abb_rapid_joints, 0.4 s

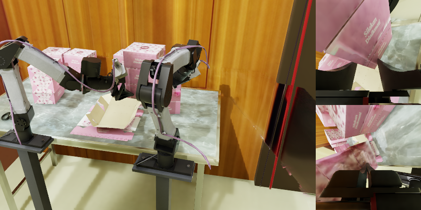R joints -10 64 62 -57 -34 36, 245 -239 223, 50 48 -72, -40 -60 -69, 0. L joints -70 88 49 28 -19 28, 221 -96 212, 62 -76 -18, -72 -47 -51, 64. Camera -822 -501 760, 84 23 -50, 26 -97 0
T_ROB_R: MoveAbsJ [-10.2,64.3,61.5,-57.4,-34.1,36.5], vmax, fine, tool0;
T_ROB_R: g_MoveTo 0.0;
T_ROB_L: MoveAbsJ [-70.4,87.6,49.0,27.9,-19.5,27.8], vmax, fine, tool0;
T_ROB_L: g_MoveTo 64.4;

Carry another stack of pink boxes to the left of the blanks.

T_ROB_R: MoveAbsJ [7.8,68.4,71.9,-59.0,-26.5,54.6], vmax, fine, tool0;
T_ROB_R: g_MoveTo 0.2;
T_ROB_L: MoveAbsJ [-64.5,70.8,42.0,18.6,-5.7,29.8], vmax, fine, tool0;
T_ROB_L: g_MoveTo 63.6;
